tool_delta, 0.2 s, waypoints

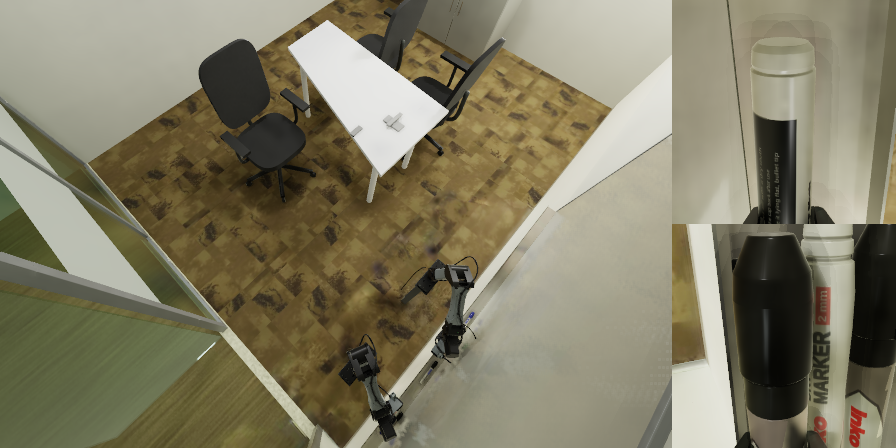R 238 1710 -250, 29 93 -24, 66 -37 -65, 16. L 566 1693 68, 27 93 -25, -65 36 67, 15. Camera 1735, 0 92 40, 100 0 0

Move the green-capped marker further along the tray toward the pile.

R500498500501500500495 L503498506500503500495
